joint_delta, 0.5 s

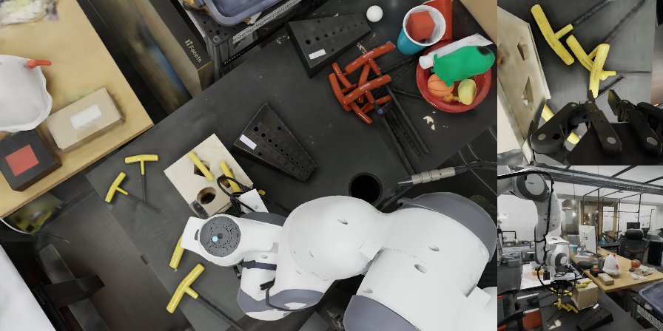R joints -4 49 13 -122 -31 164 -36, 478 132 79, -9 3 -100, -93 35 9, 28. Camera 474 108 1387, 8 -11 -99, -74 -67 1

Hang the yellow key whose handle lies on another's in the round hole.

R555548457542488501539499
